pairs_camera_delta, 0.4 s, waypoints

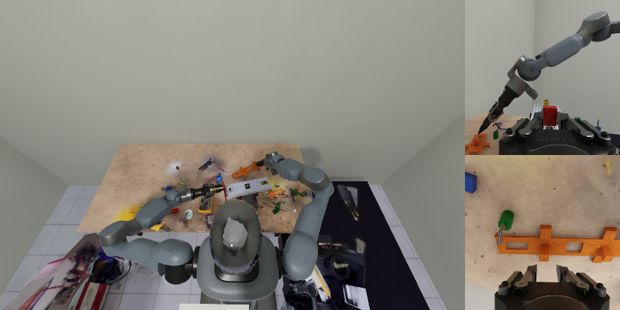R 194 59 1457, -26 7 96, -89 37 -26, 30. L -57 196 1149, 98 -18 11, 21 76 -62, 22. Camera 1254, -3 -62 -78

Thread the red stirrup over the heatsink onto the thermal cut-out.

R: position x=+0 y=+0 z=+0 rotation rx=+0.0 ry=+0.0 rz=+0.1 grip=+2 | L: position x=+9 y=-1 z=+0 rotation rx=+0.0 ry=+0.3 rz=+0.1 grip=-22
